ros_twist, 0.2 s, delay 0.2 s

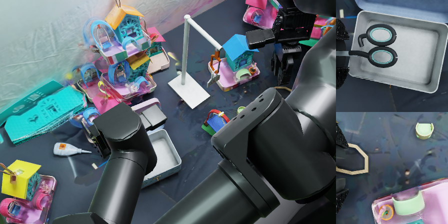R 199 -246 74, -12 6 -99, 79 -61 -13, 29. L 303 316 124, 1 0 -100, -99 15 -1, 7. Camera -22 469 1084, 33 -33 -89, -70 -71 0

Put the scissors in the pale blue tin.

right_twist: {linear: {x: -0.033, y: 0.011, z: -0.004}, angular: {x: -0.12, y: 0.14, z: 0.02}}
right_gripper: {position: 0.028}
left_twist: {linear: {x: 0.017, y: -0.119, z: -0.053}, angular: {x: -0.01, y: 0.04, z: -0.34}}
left_gripper: {position: 0.000}
